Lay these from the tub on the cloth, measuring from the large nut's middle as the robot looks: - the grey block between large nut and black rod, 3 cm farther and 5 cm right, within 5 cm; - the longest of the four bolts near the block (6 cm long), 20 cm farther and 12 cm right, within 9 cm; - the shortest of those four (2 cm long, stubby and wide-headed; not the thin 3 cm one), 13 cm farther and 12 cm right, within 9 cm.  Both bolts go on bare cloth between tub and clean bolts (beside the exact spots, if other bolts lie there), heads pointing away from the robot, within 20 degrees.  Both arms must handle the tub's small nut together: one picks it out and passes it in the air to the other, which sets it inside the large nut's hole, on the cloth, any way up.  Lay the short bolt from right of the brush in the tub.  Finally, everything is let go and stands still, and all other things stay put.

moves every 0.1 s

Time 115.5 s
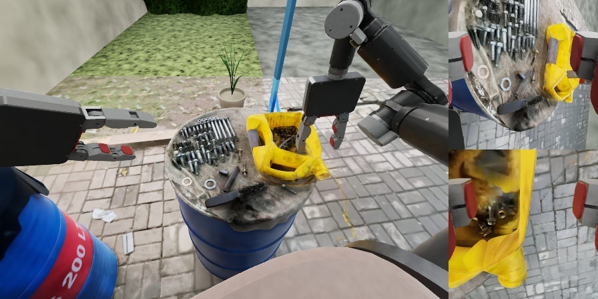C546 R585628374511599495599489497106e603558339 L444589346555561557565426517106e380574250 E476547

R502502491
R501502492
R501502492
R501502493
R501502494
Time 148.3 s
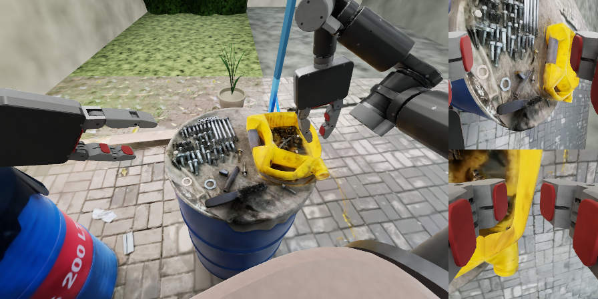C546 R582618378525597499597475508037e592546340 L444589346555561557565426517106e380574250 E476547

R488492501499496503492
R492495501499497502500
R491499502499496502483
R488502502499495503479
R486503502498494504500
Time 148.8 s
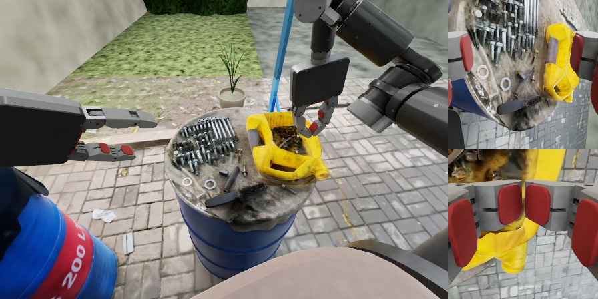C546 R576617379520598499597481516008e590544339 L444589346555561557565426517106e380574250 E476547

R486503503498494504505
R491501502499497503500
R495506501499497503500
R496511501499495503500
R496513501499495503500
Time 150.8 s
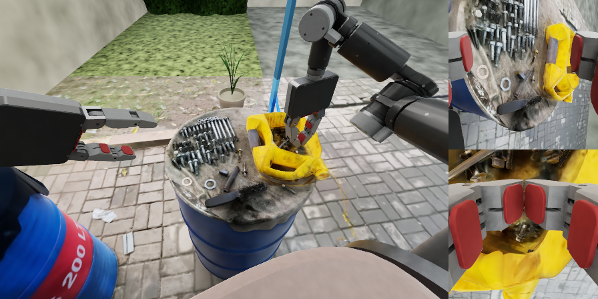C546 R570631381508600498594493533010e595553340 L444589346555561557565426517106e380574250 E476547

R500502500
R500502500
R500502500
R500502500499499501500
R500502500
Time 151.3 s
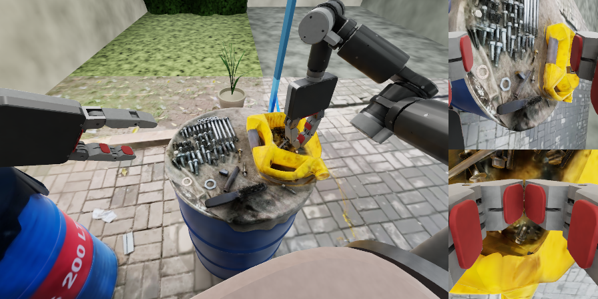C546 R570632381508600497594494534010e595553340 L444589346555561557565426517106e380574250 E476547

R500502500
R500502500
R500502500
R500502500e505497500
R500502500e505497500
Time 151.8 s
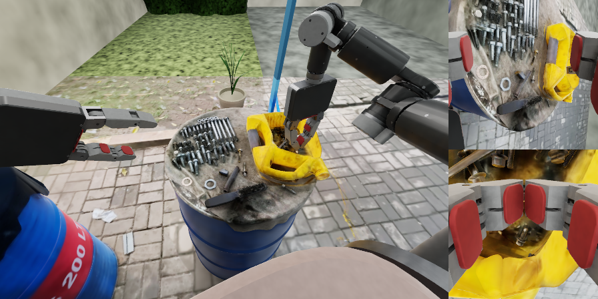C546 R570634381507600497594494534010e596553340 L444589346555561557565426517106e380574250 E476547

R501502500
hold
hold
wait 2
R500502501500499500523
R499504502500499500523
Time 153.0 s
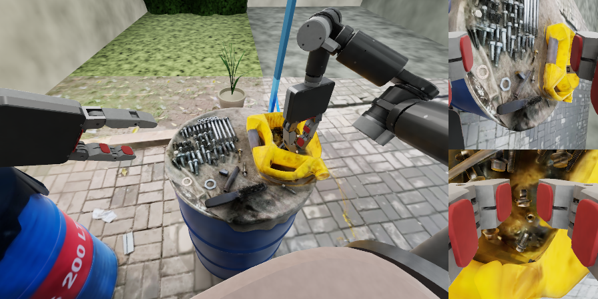C546 R569636381507600497594494535031e597554340 L444589346555561557565426517106e380574250 E476547

R500502500
R500502500
R500502500
R500503500
R501503500
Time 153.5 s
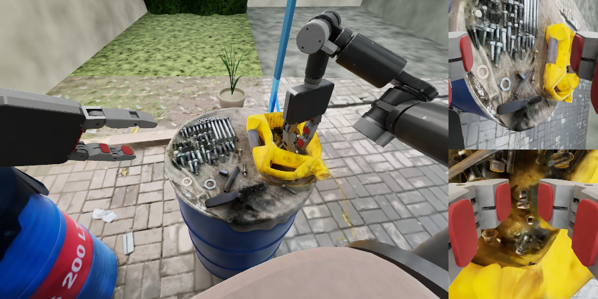C546 R570637381507600497594494535033e597555340 L444589346555561557565426517106e380574250 E476547

R501502500
R500502500
R500502500
Re505498500
R500501500e505498500
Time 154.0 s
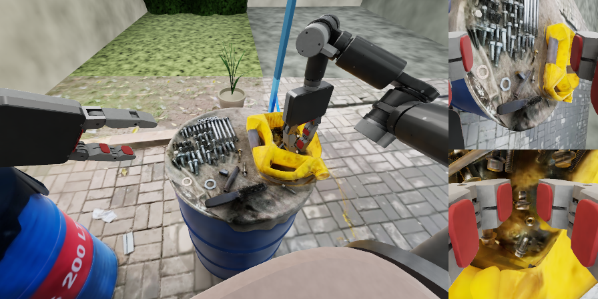C546 R570639381507600497594494535031e598556340 L444589346555561557565426517106e380574250 E476547

R501502499
R500502499
R500501500
R500501500
R500501500
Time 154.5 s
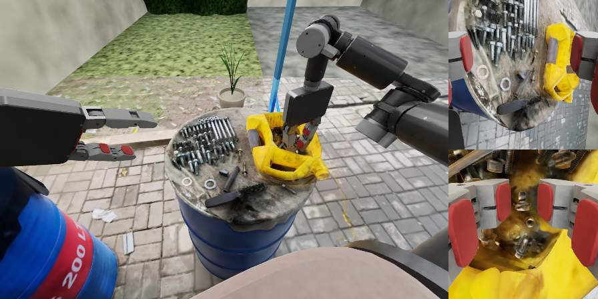C546 R570639381507600497594494535033e598555340 L444589346555561557565426517106e380574250 E476547

hold
hold
hold
hold
hold
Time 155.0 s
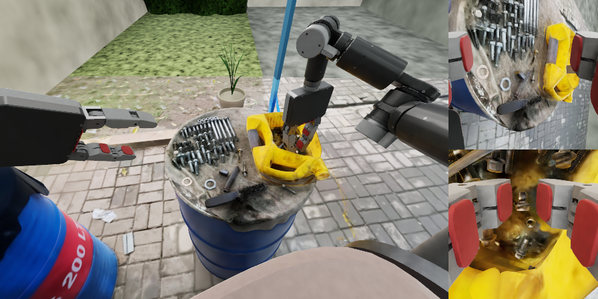C546 R570639381507600497594494535031e598556340 L444589346555561557565426517106e380574250 E476547

hold
hold
hold
hold
hold
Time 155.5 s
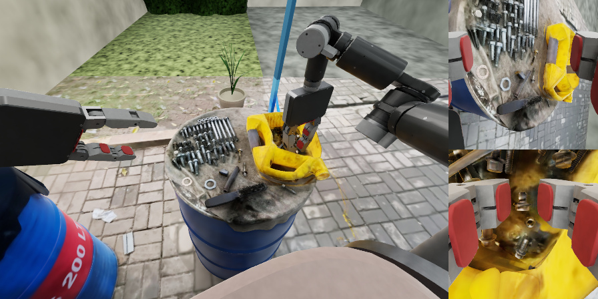C546 R570639381507600497594494535033e598556340 L444589346555561557565426517106e380574250 E476547

hold
hold
hold
hold
hold
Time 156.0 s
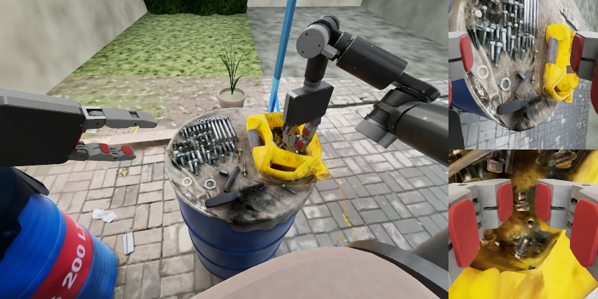C546 R570639381507600497594494535031e598556340 L444589346555561557565426517106e380574250 E476547

hold
hold
hold
hold
hold
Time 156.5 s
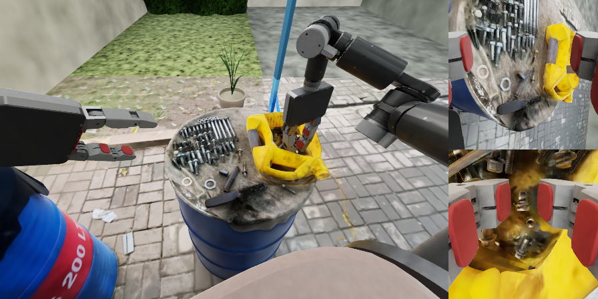C546 R570639381507600497594494535032e598556340 L444589346555561557565426517106e380574250 E476547

hold
hold
hold
hold
hold
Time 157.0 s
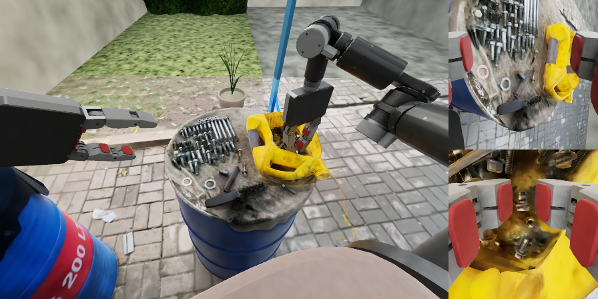C546 R570639381507600497594494535031e598556340 L444589346555561557565426517106e380574250 E476547

hold
hold
hold
hold
hold
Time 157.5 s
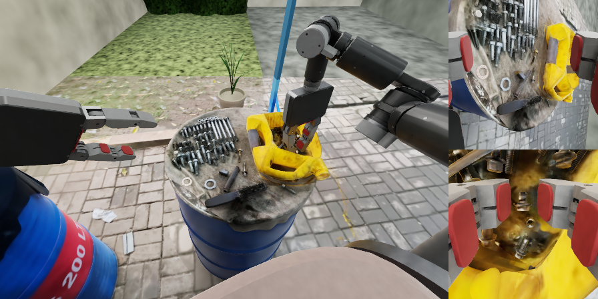C546 R570639381507600497594494535031e598556340 L444589346555561557565426517106e380574250 E476547

hold
hold
hold
hold
hold
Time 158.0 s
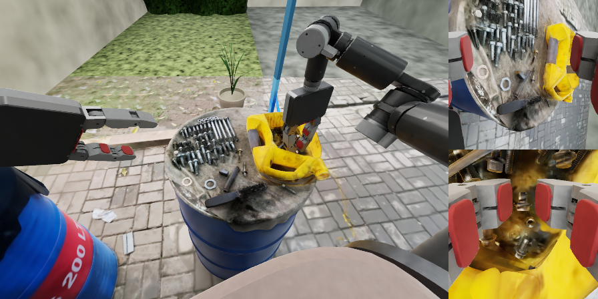C546 R570639381507600497594494535029e598556340 L444589346555561557565426517106e380574250 E476547

hold
hold
hold
hold
hold
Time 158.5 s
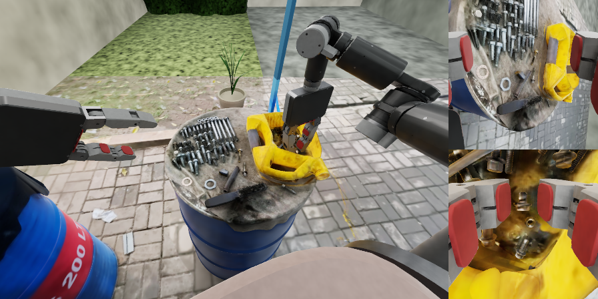C546 R570639381507600497594494535033e598556340 L444589346555561557565426517106e380574250 E476547

hold
hold
hold
R500501500500500500481
R500502500500500500483
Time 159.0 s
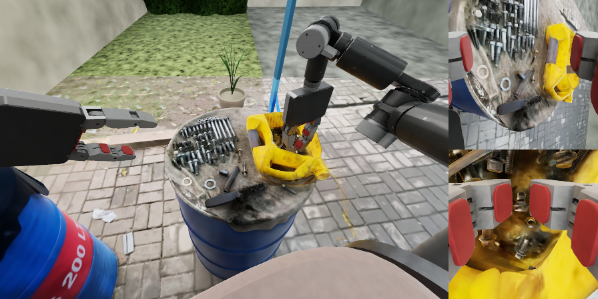C546 R570640381507600497594494535014e598556340 L444589346555561557565426517106e380574250 E476547

R499502500
R499502499
hold
R500499500
R499498500
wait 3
R500497500
R500496500501499501500
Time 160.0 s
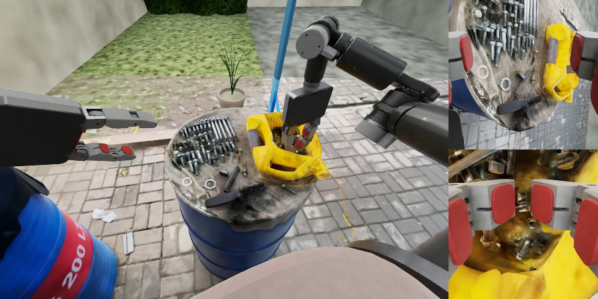C546 R569640381507600497594494534015e598556340 L444589346555561557565426517106e380574250 E476547

R499491501
R499487502
R498489502
R499495501
hold
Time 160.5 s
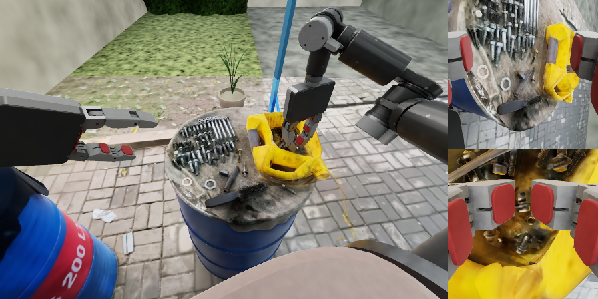C546 R569636382506600498593495535015e598553340 L444589346555561557565426517106e380574250 E476547

hold
hold
R500498500500503500500e498498500
R499493501501509500500e497495500
R498486502501516500500e496491500
R498480502502522500500e496487499
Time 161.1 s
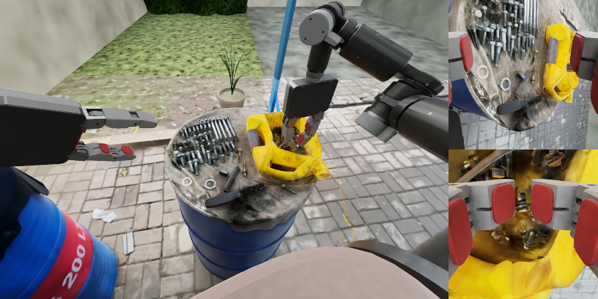C546 R569633382506600498597494522015e597552340 L444589346555561557565426517106e380574250 E476547

R498477501503526501500e497486499
R498476501503527501500e498486499
R498476501502526501500e495485498
R498479500502523501500e495486498
R498483499502518501500e497489498
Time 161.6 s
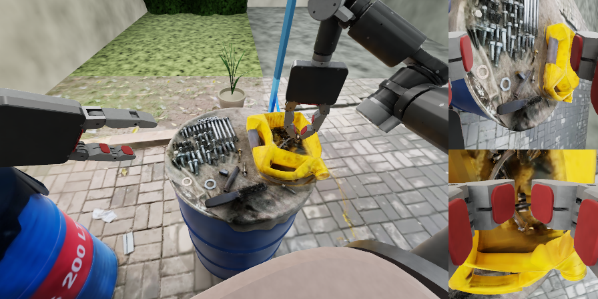C546 R568621382504600500596496473015e595545339 L444589346555561557565426517106e380574250 E476547

R499490500501511500500e498493499
R499496500500504500500e497496499
hold
hold
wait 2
R499499500e499499500
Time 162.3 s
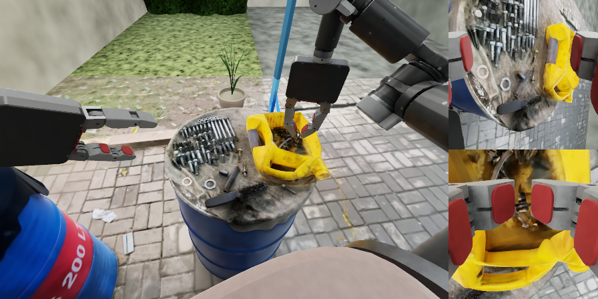C546 R568619382504600500593496464015e594543339 L444589346555561557565426517106e380574250 E476547

R496498500500504500500e497499500
R492498500501508500500e495498500
R488497499501511501500e493498500
R485496498501514501500e490497500
R481495497501516501500e488495499
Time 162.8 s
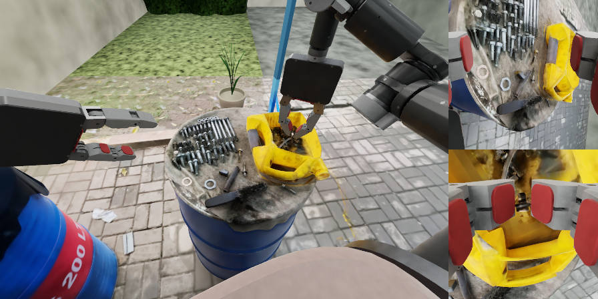C546 R562617381503600501584498446015e591542339 L444589346555561557565426517106e380574250 E476547

R480494497501518501500e486494499
R479494497501520501500e485494498
R477493496501521501500e484493498
R477493495501521501500e484493497
R477493494501521501500e484493497
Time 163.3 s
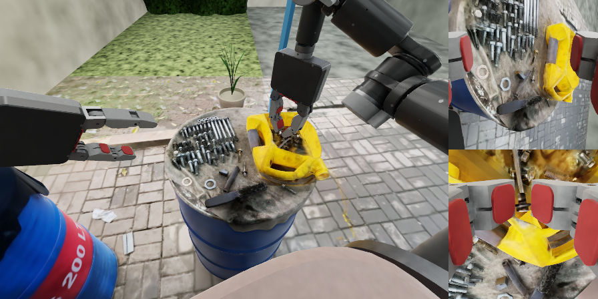C546 R551614379502600501557500418015e583539338 L444589346555561557565426517106e380574250 E476547

R478493494501521501500e485494496
R479493495501520501500e485494496
R481493495501519500500e486494496
R483494494501517500500e488494496
R485495495501514501500e492496497
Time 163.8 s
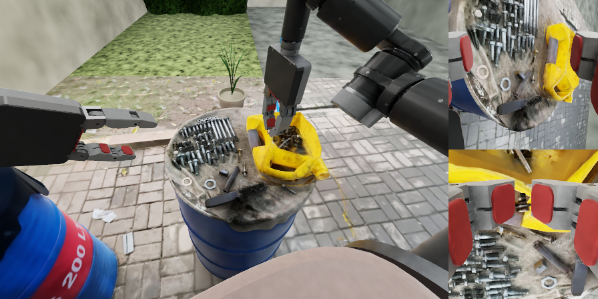C546 R541611376502600502524502403015e576536336 L444589346555561557565426517106e380574250 E476547

R488496496501512501500e494497498
R491496497501509500500e494497498
R495497498501505500500e496498498
R498499499e499500500
hold
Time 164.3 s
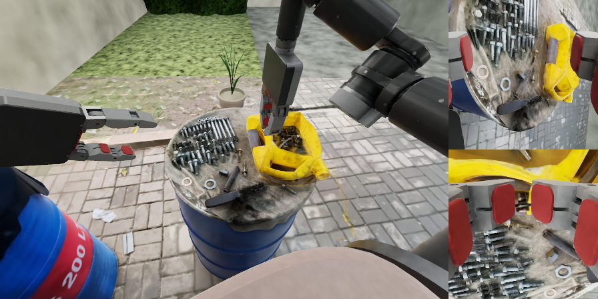C546 R537609375501600504512504401015e574535335 L444589346555561557565426517106e380574250 E476547

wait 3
Re498499499
R498501500500502500500e498499499
R497502500500505500500e497500499
R497503500500508500500e497502500
R494504500501510500500e497503500
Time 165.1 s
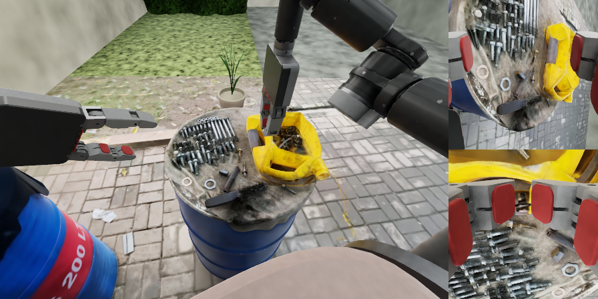C546 R536611375501600504503504400015e573535335 L444589346555561557565426517106e380574250 E476547

R493505500501512501500e498504501
R493507501501513501500e497504501
R492508501501515501500e495504500
R490508500501517501500e494504500
R489508499501518501500e493504499
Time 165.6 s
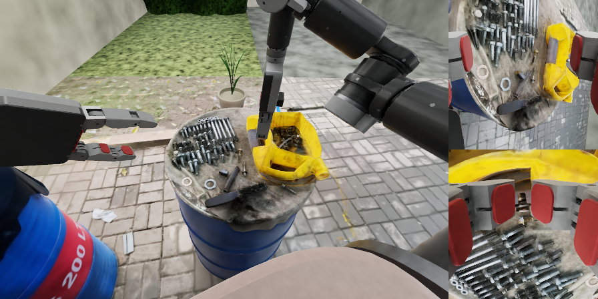C546 R532614376501600506474506404015e572538335 L444589346555561557565426517106e380574250 E476547

R489509499501519501500e493505499
R488509499501520501500e493506500
R487510498501521502500e494506500
R486510498501521502500e495507500
R487510498501521502500e494507499
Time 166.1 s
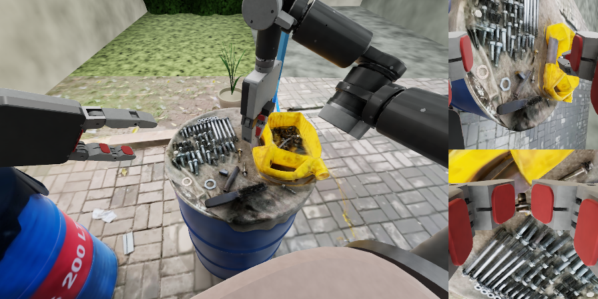C546 R526619375500600507441506419015e569541335 L444589346555561557565426517106e380574250 E476547

R486511497501522502500e495507500
R486511497501522503500e495507500
R485510496501522503500e495507500
R485510496500521503500e493507499
R486510495500520503500e493506498
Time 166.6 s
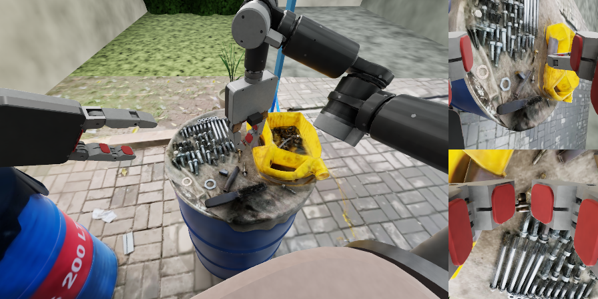C546 R517625373498600509411503455015e566545335 L444589346555561557565426517106e380574250 E476547

R486510495500520503500e494506499
R487509495500519502500e494506498
R488509495500518502500e494505498
R488508495500517503500e496506499
R489507495500515503500e497505499
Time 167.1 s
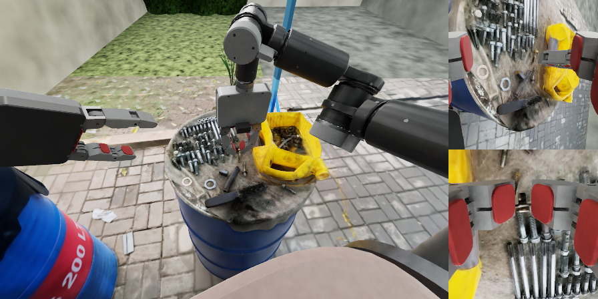C546 R511630371497599510401498488015e563548334 L444589346555561557565426517106e380574250 E476547

R490506495499514502500e496504499
R492505496499512502500e495503498
R492505497500510502500e498504500
R494504497500508501500e498503500
R496502498500506501500e498501499
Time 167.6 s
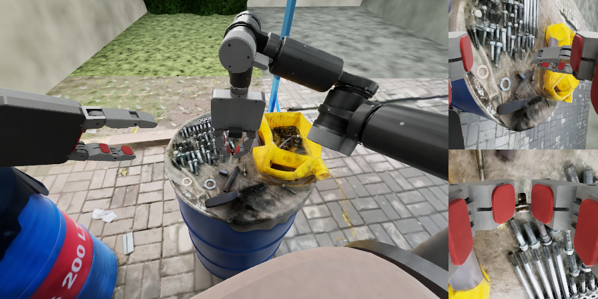C546 R507632369495599510400494508015e562550334 L444589346555561557565426517106e380574250 E476547

R497501499e500501500
Re499500500
hold
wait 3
R500502500
R500505500
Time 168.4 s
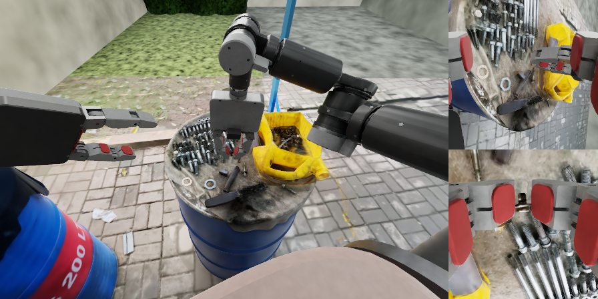C546 R506633369495599510401494509015e562551334 L444589346555561557565426517106e380574250 E476547

R500505500
R500505500e495511498
R500504500e495513498
R499505497
R500503499
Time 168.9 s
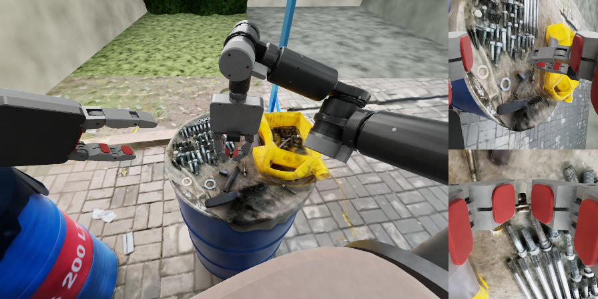C546 R506635369495599510401494509015e561555334 L444589346555561557565426517106e380574250 E476547

R500503500
R500503500
R500502500
R500502500e496506498
R500502500e495507497
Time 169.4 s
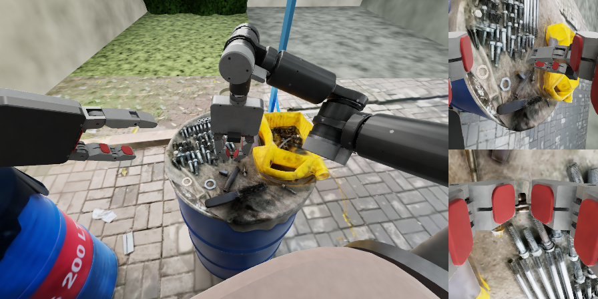C546 R506637370495599511401494510015e561557334 L444589346555561557565426517106e380574250 E476547

R499503499
R500502500
hold
R500501500
R500502500
R500502500
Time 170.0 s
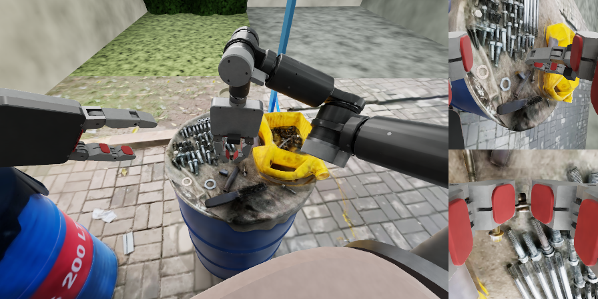C546 R506638369495599510401494510015e560559333 L444589346555561557565426517106e380574250 E476547

R500502500
R500503500
hold
hold
hold
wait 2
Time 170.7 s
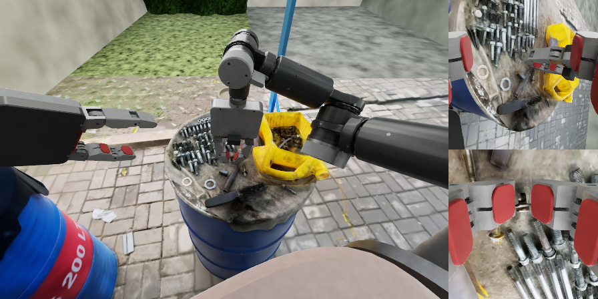C546 R506639369495599510401494509015e560559333 L444589346555561557565426517106e380574250 E476547

R500499500500500500515
R500498500500500500515
R500497500
R500497500
R500492500
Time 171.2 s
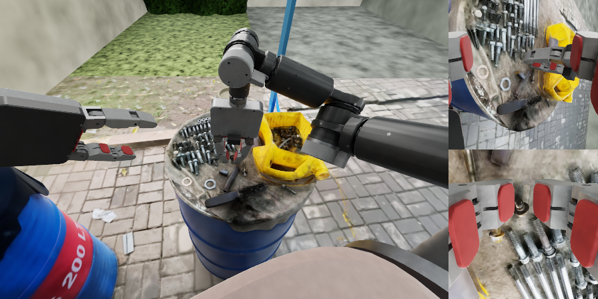C546 R506638369495599510401494510027e560559333 L444589346555561557565426517106e380574250 E476547

R500487500500500500505
R499485500
R499488500
R499489500500500500486
R500488500500500500481
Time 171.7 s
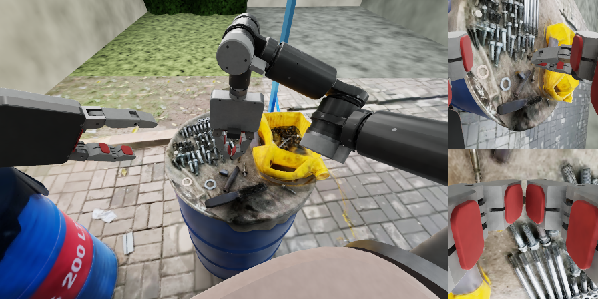C546 R506633369495599510401494510014e559555333 L444589346555561557565426517106e380574250 E476547

R500489500
R499492500500500500505
R500496500
hold
hold
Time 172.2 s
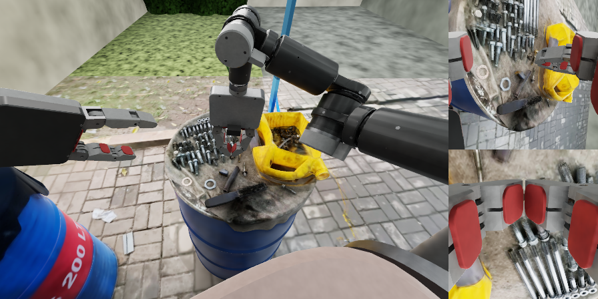C546 R506630369495599510401494510009e559551333 L444589346555561557565426517106e380574250 E476547

hold
R508488506501496499500e504493502
R528463517505490497500e514481505
R543446524507486496500e523474507
R536454520506488497500e520478505
R515479508503496499500e509490502
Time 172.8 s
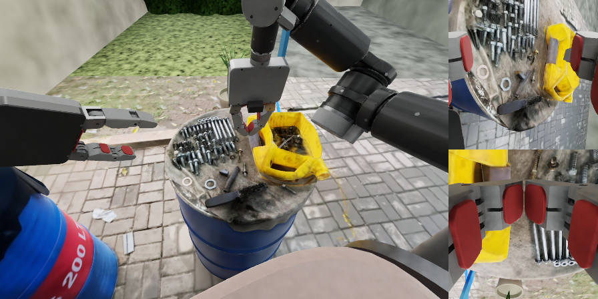C546 R520612377498598517400499493009e566543334 L444589346555561557565426517106e380574250 E476547

R502496501
hold
hold
hold
R495507495498502502500e502505502
R483525483492507508500e506521505
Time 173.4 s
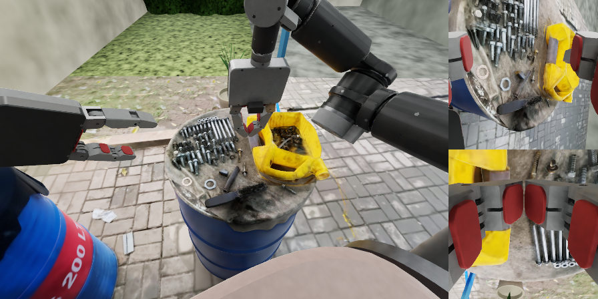C546 R518614375495599515400496495009e567545335 L444589346555561557565426517106e380574250 E476547

R474541469486512513500e511538508
R471545461483516514500e515546507
R475537463483516512500e514542503
R485523475489510508500e510529501
R495509490496504503500e506513500
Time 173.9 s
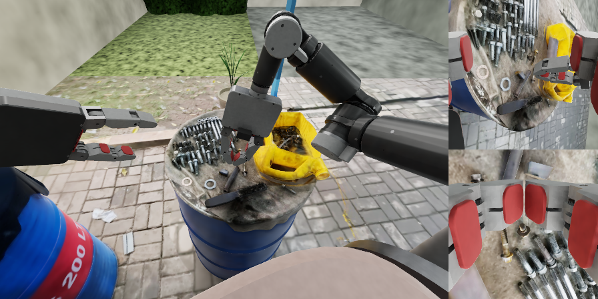C546 R507631359477597494405478521009e572563337 L444589346555561557565426517106e380574250 E476547

hold
hold
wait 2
R498501506
R496503510
R496503511
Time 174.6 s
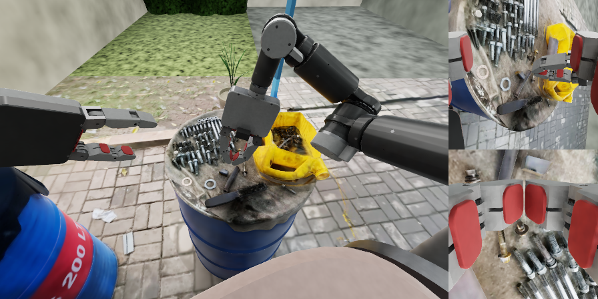C546 R506632361476597494405478522009e572562337 L444589346555561557565426517106e380574250 E476547

R497503510
R497502509
R497502508
R497502507
R498502505
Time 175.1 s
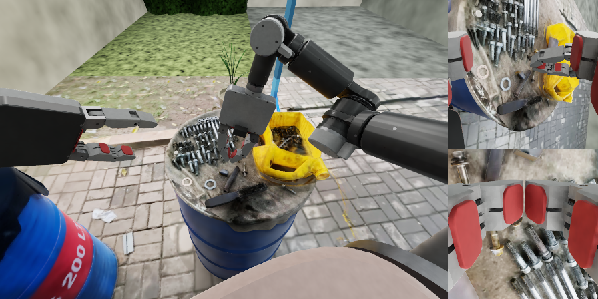C546 R504634366476597494405478522009e569559337 L444589346555561557565426517106e380574250 E476547

R499503504
R499504503
R499504503
R500504502
R500504502
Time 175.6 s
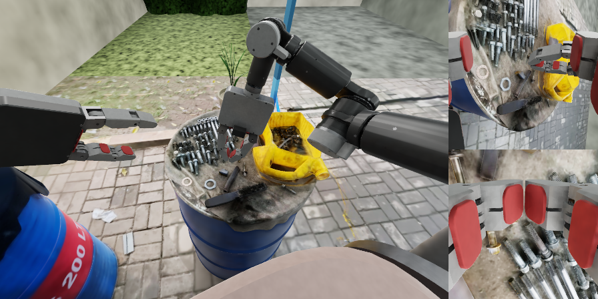C546 R504635367476597494405478522009e569559336 L444589346555561557565426517106e380574250 E476547

R500502501
R500501500
R500502498
R501503498
R500502498
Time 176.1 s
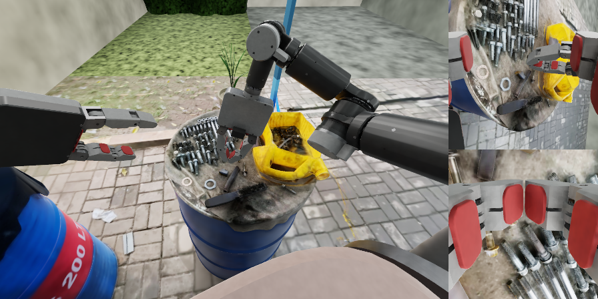C546 R503636367476597494405477522009e569560336 L444589346555561557565426517106e380574250 E476547

R500502499
R500502499
R501501499
R501501499
R500501498
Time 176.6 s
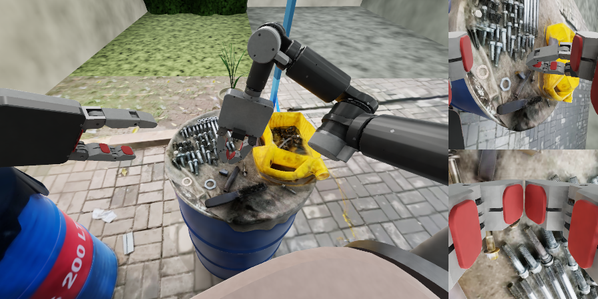C546 R503637366476597494405477522009e569562337 L444589346555561557565426517106e380574250 E476547

R500501498
R501501498
R501501498
R501501498
R500501498
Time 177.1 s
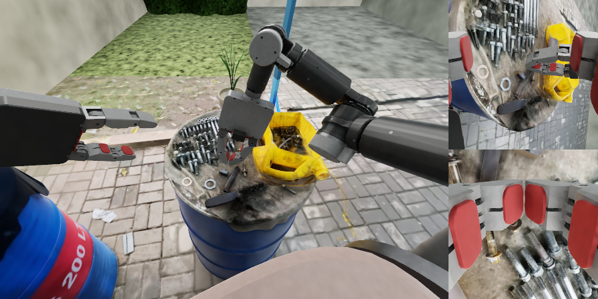C546 R503638365476597494405477522009e570563337 L444589346555561557565426517106e380574250 E476547

R500502498
hold
hold
hold
hold
R502494500
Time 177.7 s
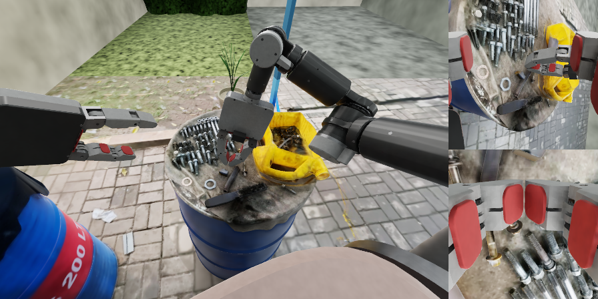C546 R503638365476597494405477522009e570564337 L444589346555561557565426517106e380574250 E476547

R504488499
R504489499
R501495501
R500499503
R500499503
